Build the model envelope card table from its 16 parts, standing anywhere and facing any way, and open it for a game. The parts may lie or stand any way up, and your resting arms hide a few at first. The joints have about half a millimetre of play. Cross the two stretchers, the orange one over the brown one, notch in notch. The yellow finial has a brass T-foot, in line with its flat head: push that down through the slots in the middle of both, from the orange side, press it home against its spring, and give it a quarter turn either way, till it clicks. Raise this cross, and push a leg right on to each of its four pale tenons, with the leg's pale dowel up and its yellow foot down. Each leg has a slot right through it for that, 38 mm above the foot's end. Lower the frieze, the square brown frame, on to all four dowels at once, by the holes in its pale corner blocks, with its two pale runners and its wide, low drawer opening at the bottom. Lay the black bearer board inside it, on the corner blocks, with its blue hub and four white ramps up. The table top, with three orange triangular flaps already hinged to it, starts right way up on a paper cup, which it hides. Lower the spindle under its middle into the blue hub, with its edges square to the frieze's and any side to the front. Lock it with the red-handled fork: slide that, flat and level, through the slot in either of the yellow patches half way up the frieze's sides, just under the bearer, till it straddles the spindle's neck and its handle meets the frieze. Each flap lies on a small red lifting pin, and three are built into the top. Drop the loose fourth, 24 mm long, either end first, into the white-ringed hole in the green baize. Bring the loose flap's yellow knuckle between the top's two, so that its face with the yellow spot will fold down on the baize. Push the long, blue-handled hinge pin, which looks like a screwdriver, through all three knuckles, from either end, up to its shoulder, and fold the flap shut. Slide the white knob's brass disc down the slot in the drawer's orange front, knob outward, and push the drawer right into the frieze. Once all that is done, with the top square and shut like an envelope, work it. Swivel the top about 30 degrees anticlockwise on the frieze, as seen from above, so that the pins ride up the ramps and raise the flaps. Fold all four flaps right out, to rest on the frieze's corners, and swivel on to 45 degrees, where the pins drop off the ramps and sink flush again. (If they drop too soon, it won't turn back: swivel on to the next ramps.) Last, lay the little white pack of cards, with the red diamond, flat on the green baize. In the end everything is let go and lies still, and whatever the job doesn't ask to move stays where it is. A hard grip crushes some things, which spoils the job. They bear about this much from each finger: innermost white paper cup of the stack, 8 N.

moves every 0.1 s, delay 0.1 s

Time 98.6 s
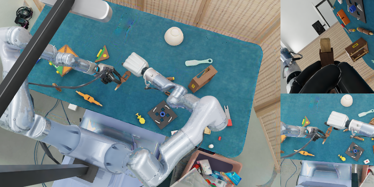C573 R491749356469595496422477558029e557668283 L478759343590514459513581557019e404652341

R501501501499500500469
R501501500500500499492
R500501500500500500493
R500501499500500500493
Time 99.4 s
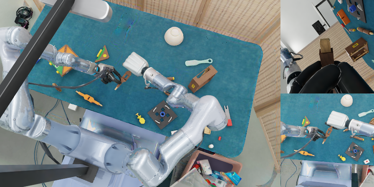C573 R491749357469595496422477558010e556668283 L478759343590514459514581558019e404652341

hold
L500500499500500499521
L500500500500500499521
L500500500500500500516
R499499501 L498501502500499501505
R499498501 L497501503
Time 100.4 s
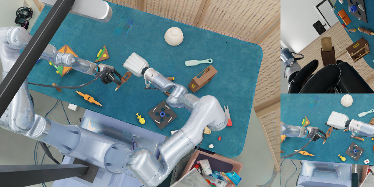C573 R491750357469595496422477559011e557669282 L478759342590513459514581557031e403651341

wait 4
R513506495497504502493 L496496507
R526512490495508503493 L492491514
R530515489495508502493 L492490516
R518516491494508503493 L484491516
R510519494494510504493 L476491517
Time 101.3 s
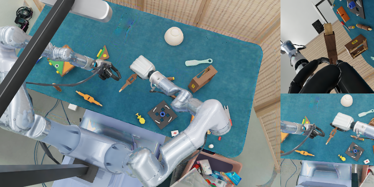C573 R500754354464593493430478568011e560671279 L474755348590513459514581557031e398650340

R506521494493510504493 L473491519
R500521494493509505493 L473491516
R497520497494509505493 L470492515
R494522497493509505493 L467492516
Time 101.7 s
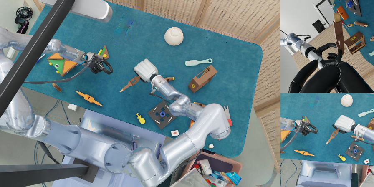C573 R501763352459591491441481578011e561677278 L462752355590514459514581557031e388650338

R495515497495506504493 L478495511
R494515498495506504493 L478495509
R494520500495508503493 L473493509
R490523499493509504493 L465492514
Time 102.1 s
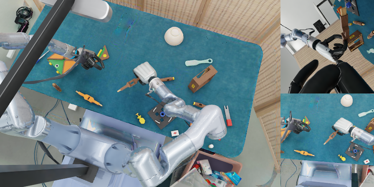C573 R499770352454588490450484585011e560683279 L451750360590514459514581557031e380650336

R492516498495506504493 L477494509
R492517500496506503493 L478494507
R491523501495508503493 L473492508
R487528499493509504493 L465491512
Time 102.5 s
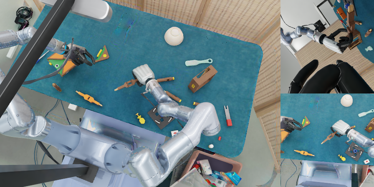C573 R496777353448585489460488591011e557689283 L440747364590514459514581558031e374650333

R491519499496506503493 L477494507
R493520500496505503493 L478494505
R493525501495507503493 L473492506
R490530500494508503493 L465491509
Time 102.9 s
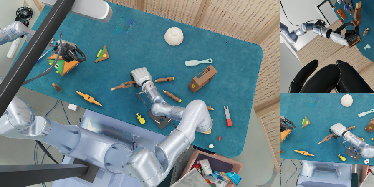C573 R493786353443581488470492595011e552695286 L429744367590514459514581558031e369651330

R492520499496505502493 L477494505
R496517499498504501493 L477493504
R498518500498504501493 L472491504
R497520498497504502493 L467492505
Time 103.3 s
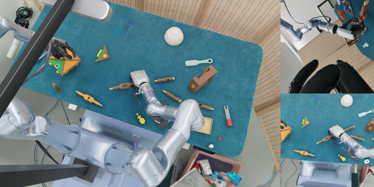C573 R490794353440579489477496597011e548701288 L417742369590514459514581558031e366652328

R499515498498503501493 L478494503
R500511499 L483495502
R501508499 L484495501
R501507498 L484496502
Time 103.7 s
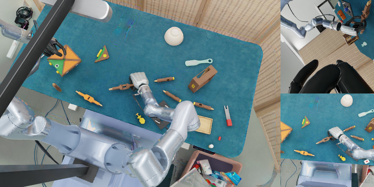C573 R490798353439578490480497598011e546705288 L408739371590514460513581558031e364654327

R500506498 L488497501
R500506498 L491498501
R500505498 L493498501
R501504498 L494498501
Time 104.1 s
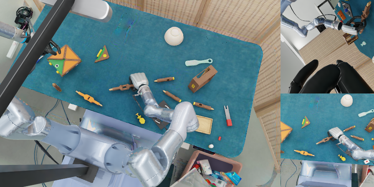C573 R489800353439578490480497598011e545707287 L403738372590514460513581557031e362655327

R501503498 L495498500
R501504498 L495499500
R500504498 L494498501
R500503498 L496499500
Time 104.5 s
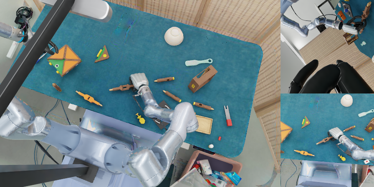C573 R490801353439578490480497598011e545708287 L401737372590514460513581557031e362656327

R500502499
R500502499
hold
hold
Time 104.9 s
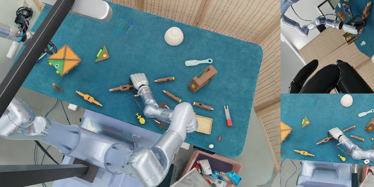C573 R489801353439578490479497598011e545708287 L400737372590514459514581557031e362656327

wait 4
R500503500498500500493
R500506500496500500493
R500505501
R500503501
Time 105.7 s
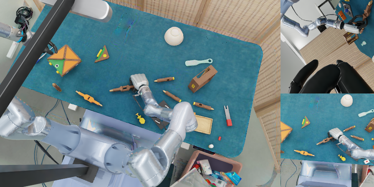C573 R490803353439578487480501598011e544708287 L400737372590514459514581557031e362656327

R499503500
R499502500
hold
hold
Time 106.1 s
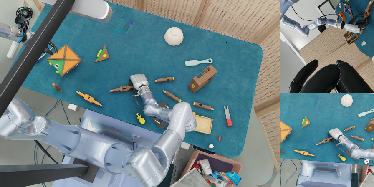C573 R489804353439578487479501598011e544709287 L400737372590514459514581557031e362656327

hold
R500499501500500500522
R500499501500500500522
R500499501500500500515
R500499501500500500505
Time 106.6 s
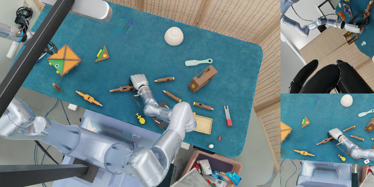C573 R489804353439578486479501598023e544708288 L400737372590514459514581557031e362656327

hold
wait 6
R504489501 L503507496506504503496
R507479502 L505513492513508506500
R519476500 L504515491515508507500
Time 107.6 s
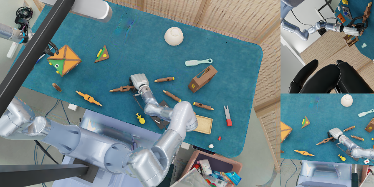C573 R491800353439578486479501598024e546705287 L402740369587520455515576563031e361653325

R527478496 L502515493514506507500
R525485495 L502512495510504505500
R525488494 L502511495509504505500
R529489491 L502512494510505505500
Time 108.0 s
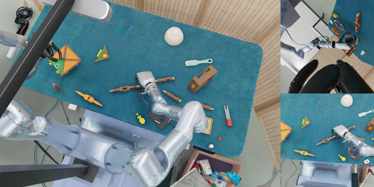C573 R500793352439578486479501598024e553698283 L404746366581534452516566573031e359648320

R536488491 L503513492510505505500
R536487491 L503514493510504505500
R535487491 L503515492510505505500
R536487491 L503515492511505505500
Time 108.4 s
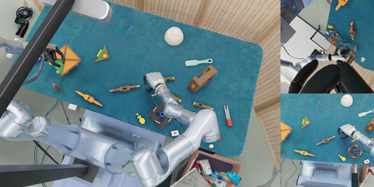C573 R513787348438577486479501598024e561693274 L406752362574545451518557580031e358647316

R536485492 L503515492511505505500
R536484493 L504515492510505505500
R537484493 L504516492510505505500
R537484492501499497500 L505516492510505505500
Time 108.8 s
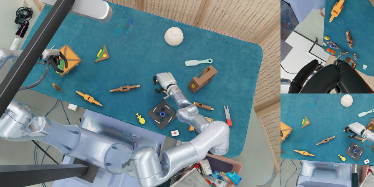C573 R526780345437576487481501598024e566687266 L408758358566558452522546586031e354650314

R535483493501499497500 L505517492510505505500
R534482493 L505517492511506505500
R533480494 L504519494511506505500
R532479494 L502521496510505505500
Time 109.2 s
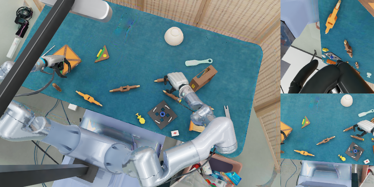C573 R539773343438577487480501598024e566676267 L410765355558569456527534590031e351657314

R532478495 L501522497510505505500
R531477495 L502524495510505504500
R530476495 L503526494510505504500
R529476496 L504526493510506504500
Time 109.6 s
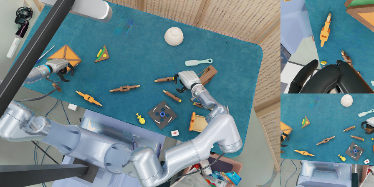C573 R550763341438577487480500598024e565667267 L410775354549579463532523592031e347670314

R528475496 L506524490510506504500
R527473497 L507522487510505505500
R527472497 L509521485510505505500
R526472498 L511517484509505504500
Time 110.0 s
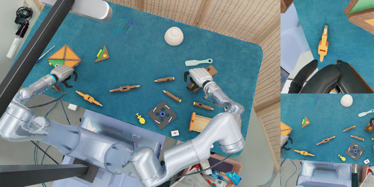C573 R560752340438577487480500598024e564661266 L413784349540587471539512591031e346685311

R524472498 L510515484509505504500
R521474498 L510512486509505503500
R515483498 L507508490506503502500
R512486498 L504510494504502502500
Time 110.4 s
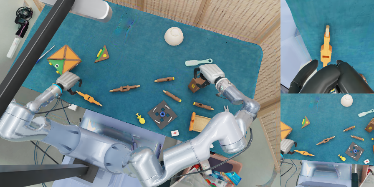C573 R568742340439578488480500598024e563658266 L417789344534592479545504589031e346698307

R511487498 L502512497504502502500
R512487499 L502513497503502501500
R509491498 L502510498503501501500
R507493498 L501508497
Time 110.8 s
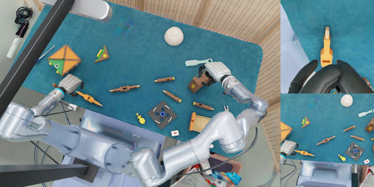C573 R572737340439578487480500598024e562657266 L418793343532593482547501588031e347703304

R506494498 L501507497501501501500
R505495499 L500506499502501501500
R504496498 L501506499
R504496498 L501506498501501501500
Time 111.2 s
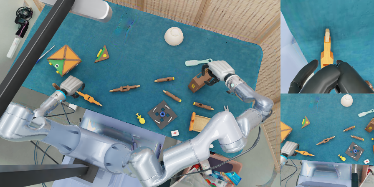C573 R574734340439578488480500598024e562657266 L418796342531594484548499588031e348706303

R504496498 L500505498
R503499498 L500503499
R501502498
R499503498
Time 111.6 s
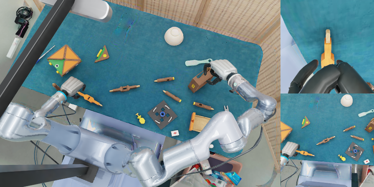C573 R575733340439578488480500598024e562657267 L419797342530594484549499587031e349707303

R500503498
R500503498
R500502498
R499502498
R500501499
hold
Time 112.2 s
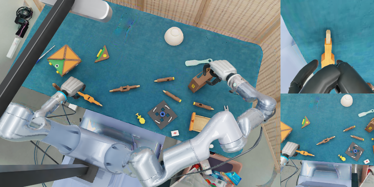C573 R575733339439578487480500598024e562658267 L418797342530594484549499587031e349708303

hold
hold
hold
L501507500
L502512499
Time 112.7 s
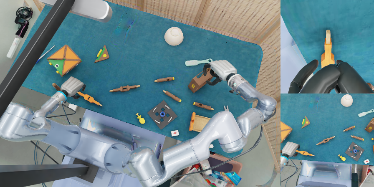C573 R575733339439578487480500598024e563658267 L418798342530594484548499587031e349708303

L503513498
L503508498
L502506499
L502507499
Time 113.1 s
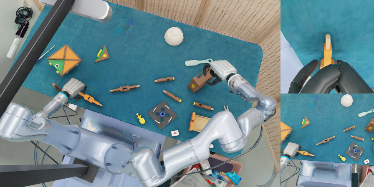C573 R575733339439578487480500598024e563658267 L419802342530594484548499587031e351711302

L502508498
L502506498
L501505499
L501506499
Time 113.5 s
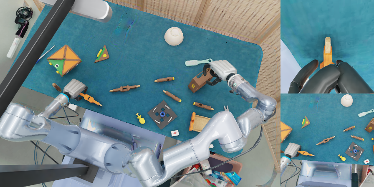C573 R575733339439578487480500598024e563658267 L419804341530594484548499587031e352713302

L501505499
L502503499
hold
hold
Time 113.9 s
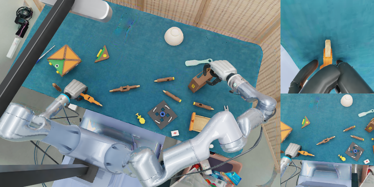C573 R575733339439578487480500598024e563658267 L420806341530594484549499587031e352714302

hold
hold
L500500499501500500470
L500500500501500500470
L499500500500500500493
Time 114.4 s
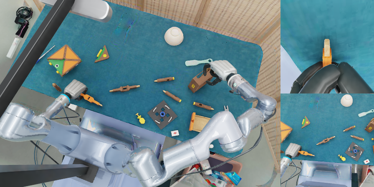C573 R575733339439578487480500598024e563658267 L420806341530594485549499587011e352714301

L499500500500500500493
L499500500500500500493
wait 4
L500489500
L500477500
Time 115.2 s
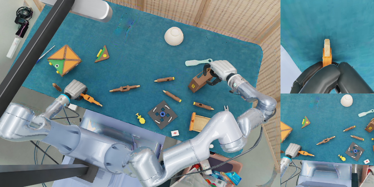C573 R575733339439578487480500598024e563658267 L420804341530594484549499587011e351712302

L505468503501504498493
L510464506501508496493
L521468509502513495493
L529475512502517494493
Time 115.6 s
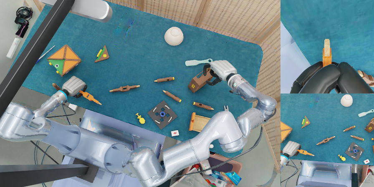C573 R575733339439578487480500598024e563658267 L424792343533593482557495582011e349704307

L534482512501518495493
L533487513502518497493
L524492509501512498493
L524494510501512499493
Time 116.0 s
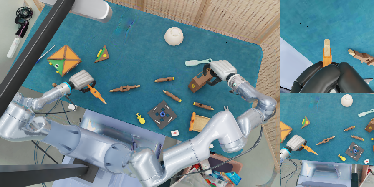C573 R575733339439578487480500598024e563658267 L436786347534591476573491567011e352697317

L530494511500514499493
L527493511501513499493
L528496510501512500493
L532499511501514501493
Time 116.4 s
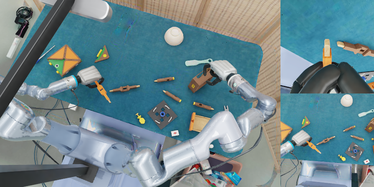C573 R575733339439578487480500598024e563658267 L447785351530590470583491554011e358695326

L532497510501513500493
L531500510502513502493
L534503511501513503493
L535502511501513502493
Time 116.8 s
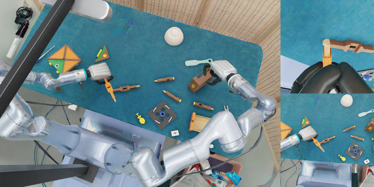C573 R575733339439578487480500598024e563658267 L459785355523591465592492539011e368694334

L533507510503513504493
L532512510505513505493
L530512507503511504493
L519507504503507502493
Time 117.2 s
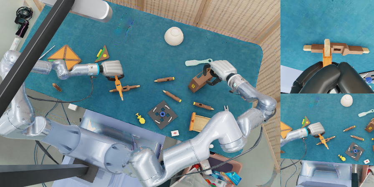C573 R575733339439578487480500598024e563658267 L471789360513593464597496525011e382694341

L513509502503505502493
L509514501501504502493
L509513500501504501493
L508510500502504501493
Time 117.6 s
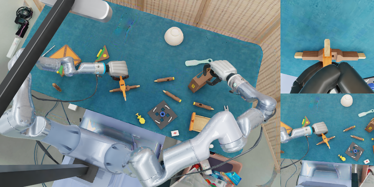C573 R575733339439578487480500598025e563658267 L475793361509594466598498520011e391695343

L506507499
L504506499
L502506499
L501507499
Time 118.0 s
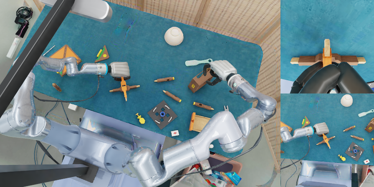C573 R575733339439578487480500598025e563658267 L476796361507594467598499518011e394697343

L501507498
L502507498
L502504498
L501502499
